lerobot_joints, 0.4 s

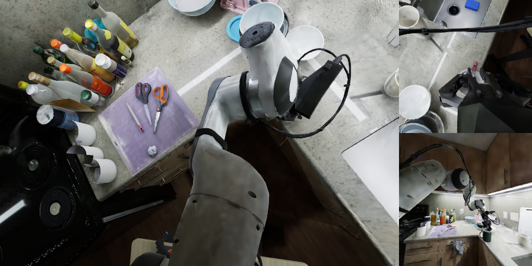R joints -27 39 11 -82 -33 111 -61, 622 -319 128, -23 -37 -90, -85 53 0, 32. Camera 450 -201 852, 14 26 -96, 3 -97 -26
{"j1.pos": -27.2, "j2.pos": 38.6, "j3.pos": 10.7, "j4.pos": -81.9, "j5.pos": -33.2, "j6.pos": 110.8, "j7.pos": -60.6, "grip.pos": 36}

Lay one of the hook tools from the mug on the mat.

{"j1.pos": -27.5, "j2.pos": 38.5, "j3.pos": 10.6, "j4.pos": -81.9, "j5.pos": -33.2, "j6.pos": 111.1, "j7.pos": -61.8, "grip.pos": 36}
